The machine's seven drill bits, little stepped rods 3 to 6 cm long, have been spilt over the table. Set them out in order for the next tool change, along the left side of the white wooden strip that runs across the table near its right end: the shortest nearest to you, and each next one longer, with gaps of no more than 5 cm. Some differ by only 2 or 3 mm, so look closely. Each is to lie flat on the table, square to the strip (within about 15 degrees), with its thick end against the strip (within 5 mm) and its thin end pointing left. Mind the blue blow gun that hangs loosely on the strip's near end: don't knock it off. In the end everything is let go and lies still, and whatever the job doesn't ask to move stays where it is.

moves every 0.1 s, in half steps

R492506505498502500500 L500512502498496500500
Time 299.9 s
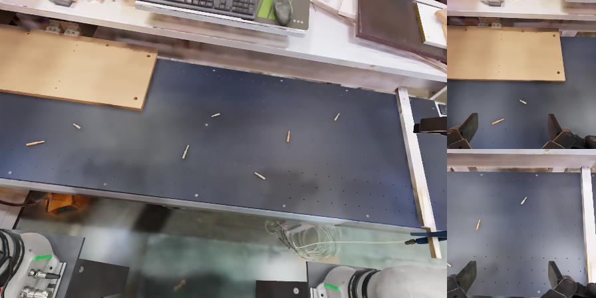C563 R634615322503589545600502491089e608562175 L384609349506586551599499490089e388563197

R483512509498504500500 L502524506496492500500
R458530525494512500500 L505560514490478501500
R433544541494518500500 L506590524484466501500
R402566561490524503500 L508632538478452501500
R383582574488528503500 L509662546474444500500
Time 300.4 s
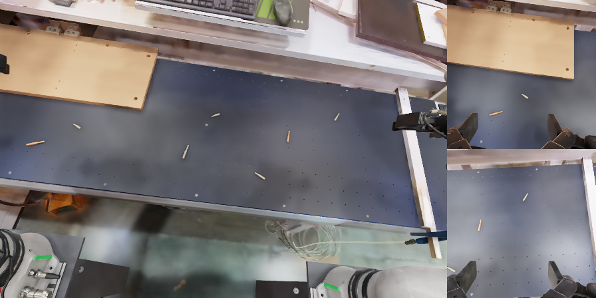C563 R626620325506591542599501484089e607558178 L385619349500589546600499502089e391560200

R371594583486532505500 L511682551472440496500
R366600589484534505500 L514690555472438494500
R364598593484534507500 L518692559471438490500
R360594597485534509500 L522694561471438486500
R358594602485534511500 L528694564473438482500
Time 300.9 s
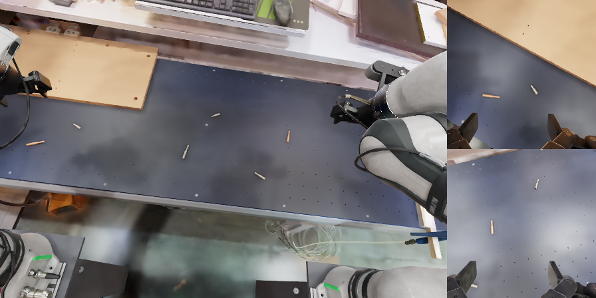C563 R600640339513594532593500462089e602542205 L386656355486596526590502543089e400540234

R360596603485534513500 L531694570472438478500
R361598605485536513500 L533692572474438478500
R361598607485536511500 L535692574476438474500
R359598608485534513500 L539682572480442471500
R355600610485534515500 L539674568484446469500
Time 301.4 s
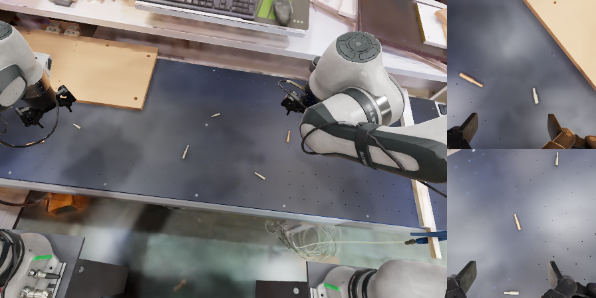C563 R574657353515597522583500444089e600536241 L389688362489599506569503573089e388537279

R357600608485536517500 L534650558488454473500
R357602606483538515500 L525630548491462479500
R359604604483538515500 L519592539495476488500
R354604602485536513500 L518562533500486494500
R356610600485536511500 L514532529502492498500
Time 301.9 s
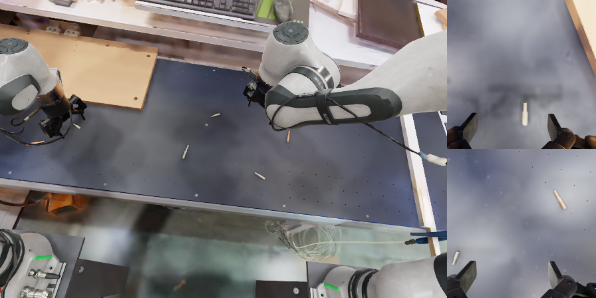C563 R548675368507599511569503427089e605548279 L391708366500600498554502584089e374548303

R360614599487536509500 L512516525
R368618597488536507500 L508506524
R374622596488536507500 L503502520
R392616587490534507500 L503502518
R405608580492532507500 L503502516
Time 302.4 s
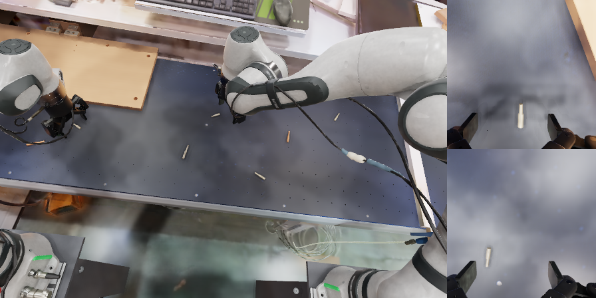C563 R525697381501600503552502415089e595571302 L392709367500600498553502585089e374550305

R428588565494526504500 L505502516
R443570554494520502500 L505502514
R462544539496514500500 L505502510
R476526528498510500500 L502502506
R487510519498508498500
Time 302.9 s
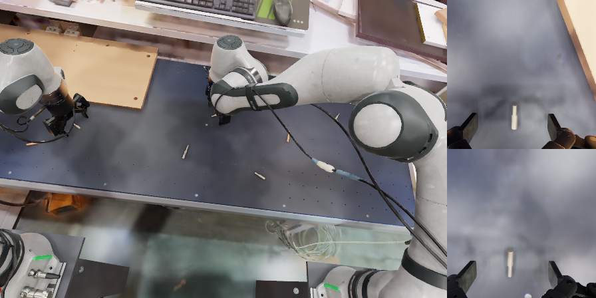C563 R517709388499600501544502410089e588587309 L393710368500600499553501585089e375550306

R493502513498506498500
R497496508
R498494506
R498494504
R498494502
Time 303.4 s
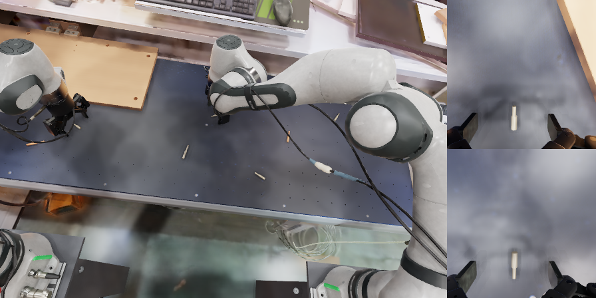C563 R516710389498600501543502410089e588588309 L392710369500600499552501585089e374550306

R498494502
R498494502
R498496502
hold
hold
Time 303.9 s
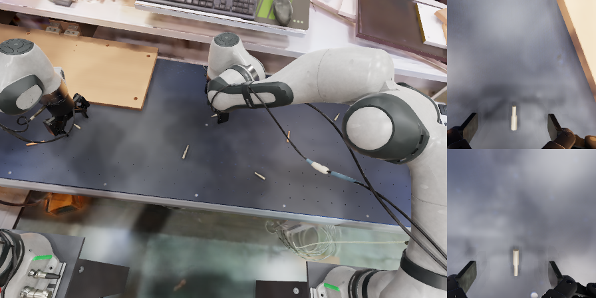C563 R516709389499600501542501409089e586588309 L392710369500600499552501585089e374550306

hold
hold
hold
hold
hold
R500500498500500500460 L500498500500500500460
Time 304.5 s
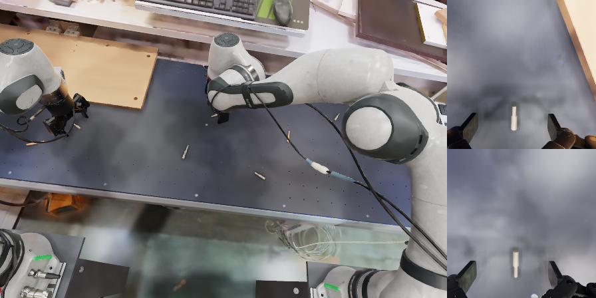C563 R516709389500600501542501409087e586589309 L392710369500600499552501585088e374550306

R500502496500500500460 L500498502500500500460
R500504494500500500460 L500498502500500500460
R499506492500500500460 L502498502500500500460
R500506494500500500460 L502498502500500500460
R500504494500500500460 L500500500500500500460
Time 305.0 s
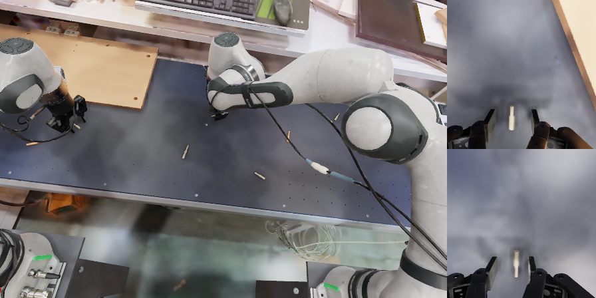C563 R516709390499600501542501409038e586589309 L393709370500600500553500585045e375550306

R501506492500500500460 L500502496498500500460
R503502490500500500467 L502506494498500500460
R503504488500500500478 L501502492498500500469
R500500500500500500488 L500500500500500500478
R500500500500500500493 L500500500500500500487
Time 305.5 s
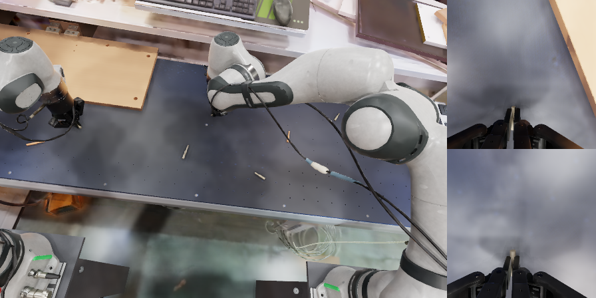C563 R516709390500600501541501409007e586589309 L392709370499600501553500585007e375550305

R500500500500500500493 L500500500500500500493
R500500500500500500493 L500500500500500500494
R500488500 L500488500500500500494
R500476500 L500474500
R506456498 L506454500
R514440495 L512438497
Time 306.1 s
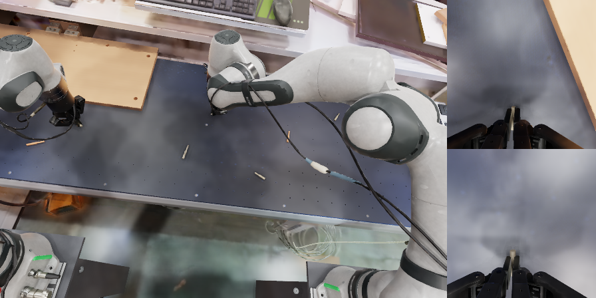C563 R515707391499600501540501409007e587588309 L394706371500600502552498585007e375549304

R543440483500502498493 L537442490498496502494
R570450471500504498493 L561452480496494502494
R617466452498508498493 L604468471496492502494
R652480438500510498493 L640482467494488502494
R678486428500514500493 L666488467494484502494
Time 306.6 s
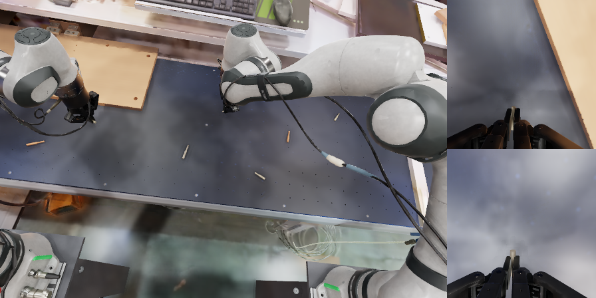C563 R529702389500600500535500406007e594578306 L411701370500600502550498587007e382546301

R689488419502514500493 L678490468494482502494
R693484411502514500493 L681490478496482502494
R690482407504512500493 L679494484496482502494
R686480406504512500493 L680500488494482502494
R684478406504510500493 L678506490494480502494
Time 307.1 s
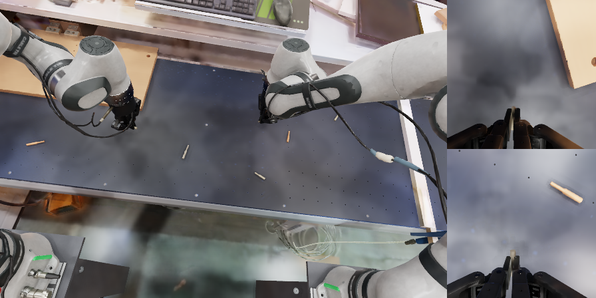C563 R564702379500600499523499403007e608563298 L447698365500600503542498591007e396547302

R680480408504510502493 L678510494494480500494
R678480410504510502493 L678512496494480500494
R677482412504510502493 L678514496494482502494
R675482412504510500493 L680514496494482502494
R671482415504510500493 L682514498494482502494
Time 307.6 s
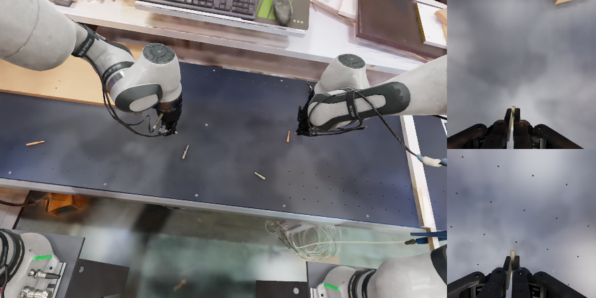C563 R599702368500600498513498401007e619553288 L481698362501600502533497594007e410554307

R667484417506510500493 L684514498494480502494
R665484419506510500493 L680516500492480505494
R665486419506510500493 L676520500492480505494
R665486421504510500493 L656528502494482502494
R663486423504510500493 L638538503494484502494
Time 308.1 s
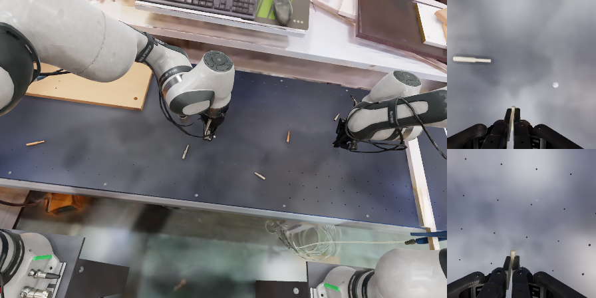C563 R629701357500600498502498400007e627549280 L511698360501600502525498597007e425564310

R661486425506510500493 L607546505494486502494
R660488427506510500493 L583550507494488502494
R658492429506510500493 L553548511494490502494
R658494431504510498493 L531542510494492504494
R650504436504510498493 L517532509494494504494
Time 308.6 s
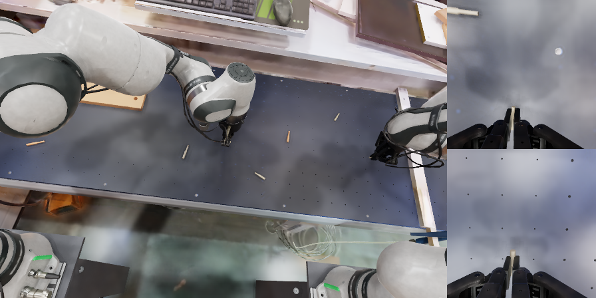C563 R666701344500600499490499401007e636548274 L526707359501600501520499598007e435577312

R643512444504510498493 L508524505496496502494
R621522458504508500493 L506516504496496502494
R606536467504506500493 L504510502
R581542479504504502493 L506506502
R563542488 L506504500
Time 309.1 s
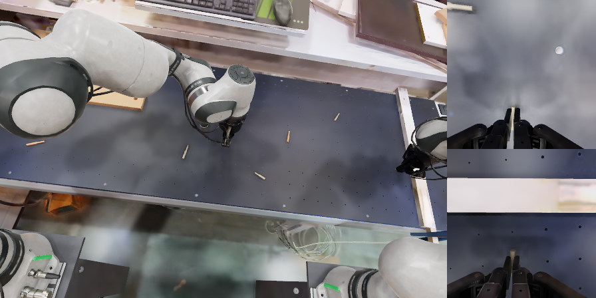C563 R689704335500600499481499402007e644550272 L526709360500600501519499598007e437579313

R546538495 L506504500e517506489
R538532499 L504504500e517506487
R532524500 L504504498
R530518500 L502504496
R528512498 L498504496
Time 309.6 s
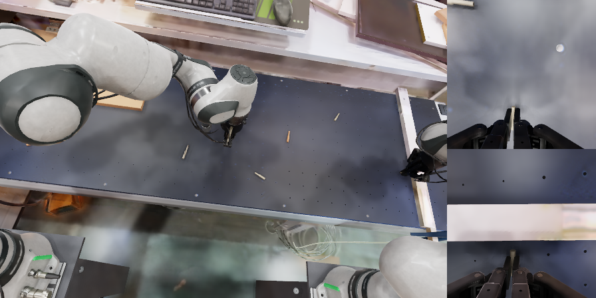C563 R696708334499600499481499402007e649554274 L527709360500600500518500598007e438579311

R524508498 L496502498
R518506499 L496502500
R512506499 L498502500
R504506498
R502506498
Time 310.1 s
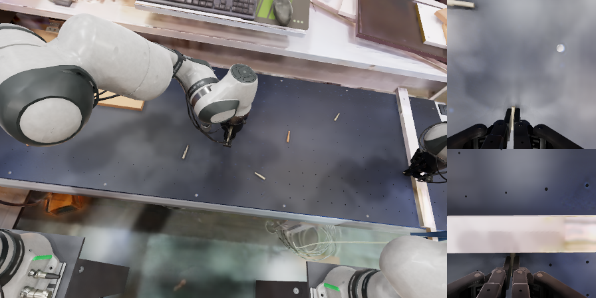C563 R699708334500600500481500402007e650555274 L527709360500600499518501598007e439579311

R500506498
R500506498
R500504498
R500504498
hold
R496502500
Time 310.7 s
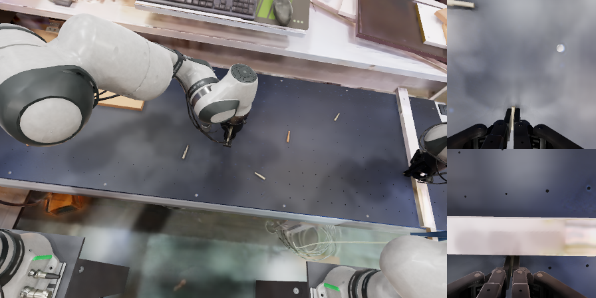C563 R700709333500600500483500401007e651556274 L527709360500600499518501598007e439579311

hold
R496500498
R496500498
R496500496
R496498496
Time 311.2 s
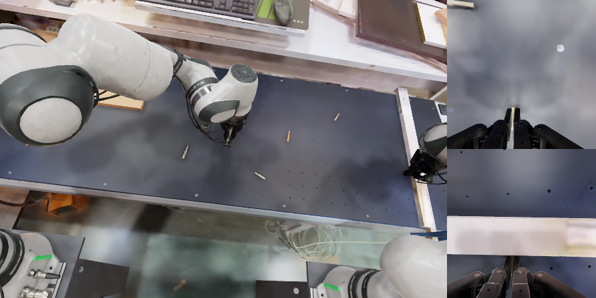C563 R700709334500600501483501401007e651556274 L527709360500600499518501598007e439579311

R496498496500502500540 L498502500500500500540
R496496496498502500540 L498500500500500500540
R496484496498502500540 L498486500500500500540
R496472496498502500540 L500474502500500500540
R492452497498498500540 L492454501500500500540
